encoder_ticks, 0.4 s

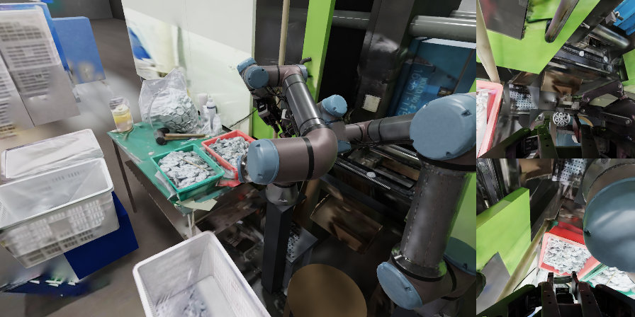R joints 160 -80 112 -169 -79 -32, 58 380 283, 6 74 -67, -95 -17 -28, 29. L joints 148 -142 126 -64 -119 -125, 49 393 300, 32 -39 -86, 3 -90 43, 38. Camera -730 -274 823, 52 65 -56, 78 -63 0
3864,1135,3327,129,1154,1686,29,3730,436,3480,1322,691,621,38

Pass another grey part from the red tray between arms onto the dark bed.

3863,1125,3327,138,1155,1685,18,3768,469,3454,1336,700,664,37
